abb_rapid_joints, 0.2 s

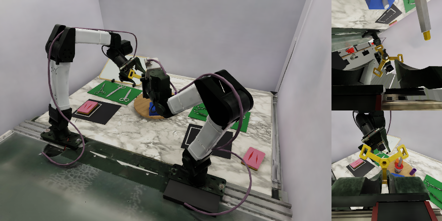R joints 60 71 27 42 18 1, 241 2 217, 75 67 -2, 66 -75 -1, 14. L joints -15 107 90 -71 58 -63, 287 64 225, -21 -82 -53, 79 -46 40, 66. Camera -473 -370 673, 75 29 -59, 37 -93 0
T_ROB_R: MoveAbsJ [59.6,70.6,27.3,42.4,17.8,0.7], vmax, fine, tool0;
T_ROB_R: g_MoveTo 13.8;
T_ROB_L: MoveAbsJ [-15.1,107.4,90.0,-71.3,57.8,-62.6], vmax, fine, tool0;
T_ROB_L: g_MoveTo 66.1;

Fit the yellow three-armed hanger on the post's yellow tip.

T_ROB_R: g_MoveTo 0.0;
T_ROB_L: MoveAbsJ [-15.7,107.5,89.8,-69.6,57.7,-63.7], vmax, fine, tool0;
T_ROB_L: g_MoveTo 43.4;
